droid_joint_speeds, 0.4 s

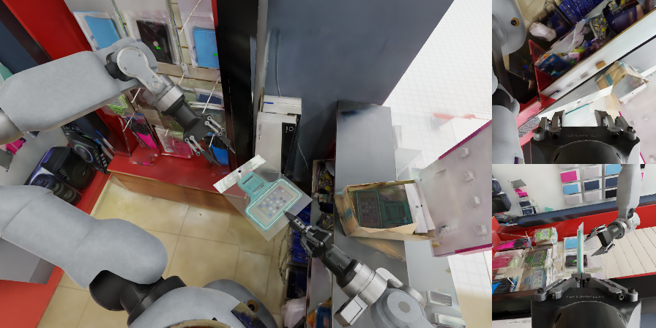R joints -136 -33 82 131 -4 17 18, 311 82 275, 8 100 -4, 16 3 99, 2. L joints 41 37 4 -107 104 24 -76, 316 294 309, 15 -74 -66, 95 -8 30, 50. Camera 96 19 858, 38 34 -86, 67 -74 0

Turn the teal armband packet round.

[-0.01, 0.00, -0.02, 0.02, -1.86, -0.82, 0.24, 1.00, -0.05, -0.05, 0.00, 0.00, 0.03, -0.05, -0.01, 0.51]
